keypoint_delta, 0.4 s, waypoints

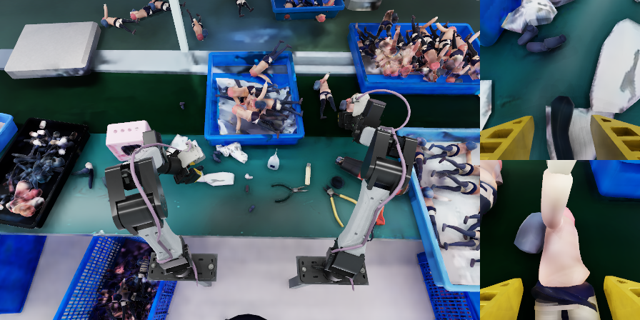R 447 866 663, 12 58 81, 99 -14 -5, 67. L -163 858 424, 58 76 29, 46 -1 -89, 45. Camera 890, 0 88 47, 100 1 0

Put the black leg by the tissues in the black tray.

R499501499496503499505503499 L504509500499502498493502505
